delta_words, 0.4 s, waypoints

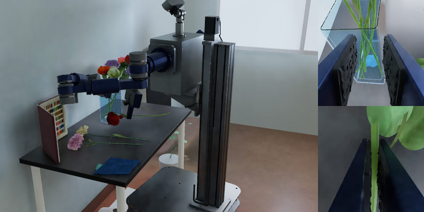R -180 784 1959, -22 98 -3, -40 -6 92, 4. L -319 644 1945, 21 51 83, 93 15 -32, 21. Base. Camera 844, 0 34 94, 100 0 0

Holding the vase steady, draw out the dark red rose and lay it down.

R left 4 down 19 away 1 close 3 L right 3 up 9 away 4 tipaway 2 ccw 2 open 1 B500500500
